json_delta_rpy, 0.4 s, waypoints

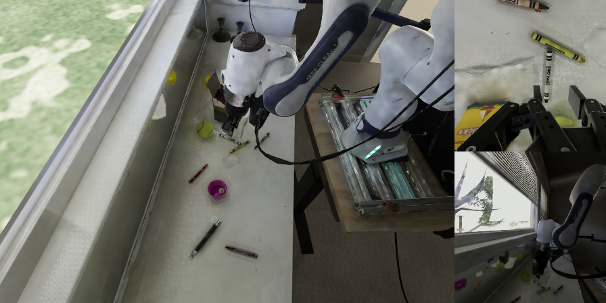R 472 -37 71, 9 -6 -99, 53 85 -1, 38. Camera 517 452 721, -3 -52 -85, -100 6 0

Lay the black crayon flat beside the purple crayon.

{"arm": {"position": {"x": 11.1, "y": -9.1, "z": -11.4}, "rotation": {"roll": 0.5, "pitch": 0.0, "yaw": 0.0}}}
